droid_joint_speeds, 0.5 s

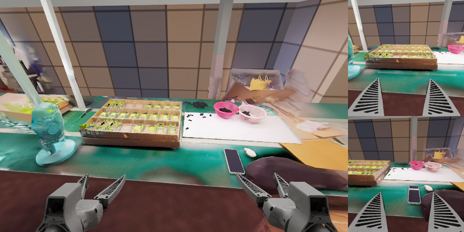R joints -129 4 7 -163 5 -16 5, 342 -261 226, 93 -1 -36, -2 -100 -1, 119. L joints 129 -3 -9 -163 -4 17 -5, 341 266 223, 93 1 -38, -1 -100 -4, 119. Base. Camera 49 24 670, 84 0 -55, 0 -100 -1

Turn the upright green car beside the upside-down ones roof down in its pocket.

[0.00, 0.00, 0.00, 0.00, 0.00, 0.00, 0.00, 0.01, 0.00, 0.00, 0.00, 0.00, 0.00, 0.00, 0.00, 0.01, 0.048, -0.013, 0.065]
